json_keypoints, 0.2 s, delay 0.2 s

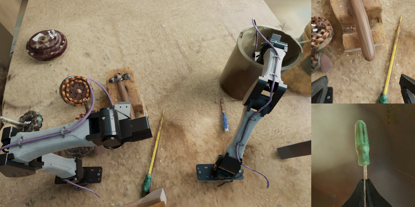R 475 -560 119, 19 -17 -97, -25 -96 12, 2. L 130 81 263, 47 2 -88, 2 -100 -1, 89. Camera -119 -30 904, 48 -1 -88, -2 -100 -1
{"right": {"points": [452.5, -539.5, 235.4, 477.6, -549.4, 118.0, 472.0, -570.4, 120.6]}, "left": {"points": [72.7, 79.4, 368.2, 130.6, 26.8, 262.1, 128.7, 136.0, 263.1]}}

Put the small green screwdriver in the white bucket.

{"right": {"points": [454.6, -534.1, 210.3, 471.3, -543.0, 91.3, 466.7, -562.3, 93.8]}, "left": {"points": [72.6, 79.8, 368.4, 130.4, 26.8, 262.3, 128.6, 136.4, 263.3]}}
